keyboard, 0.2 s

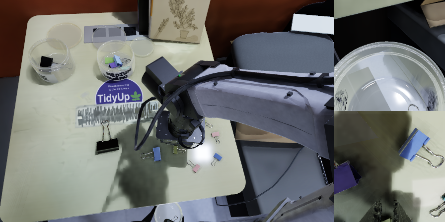R 64 551 180, 1 100 -1, 99 -1 -10, 14. L 49 653 12, 33 38 86, 93 1 -36, 71. Camera 566, 6 90 42, 100 -7 0

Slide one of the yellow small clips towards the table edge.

R> a2 r5 s7 i1 j1 x1 L> x6
